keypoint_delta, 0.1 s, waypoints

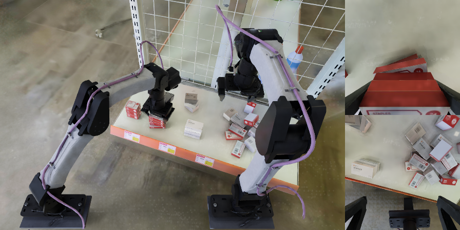R 217 565 496, -1 100 9, 100 2 -5, 89. L -57 742 540, -1 100 -2, 91 0 -41, 68. Camera 789, 0 80 60, 100 0 0

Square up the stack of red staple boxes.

R500500500495501499505500501 L499496502506498525504500482
